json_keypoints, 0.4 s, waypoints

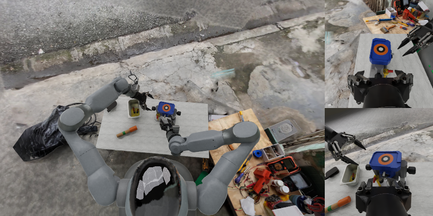R 451 -2 437, 71 29 -64, 17 -96 -23, 46. L 551 91 452, -3 -63 -77, -100 2 2, 96. Camera 61 -6 1553, 39 2 -92, 8 -100 1
{"right": {"points": [365.4, -36.7, 513.8, 445.0, 29.0, 444.3, 456.4, -33.8, 429.0]}, "left": {"points": [554.4, 167.0, 544.9, 492.7, 91.8, 453.6, 608.8, 89.7, 450.8]}}

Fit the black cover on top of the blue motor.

{"right": {"points": [361.2, -67.5, 514.2, 433.8, 17.9, 458.7, 455.1, -45.3, 434.5]}, "left": {"points": [557.7, 228.5, 524.5, 501.7, 155.3, 428.1, 616.9, 171.4, 419.5]}}
